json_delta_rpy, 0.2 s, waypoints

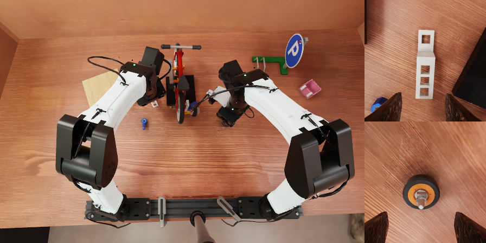R 315 -139 74, 0 0 -100, 73 -68 0, 60. L 395 152 87, 23 8 -97, 43 -90 3, 41. Camera 60 23 786, 32 2 -95, -1 -100 -2

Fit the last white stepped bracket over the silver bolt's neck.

{"right": {"rotation": {"roll": 0.1, "pitch": 0.0, "yaw": 0.1}, "grip": 0.66}, "left": {"position": {"x": 2.1, "y": -1.3, "z": -2.8}, "rotation": {"roll": 2.0, "pitch": 0.1, "yaw": -1.0}}}
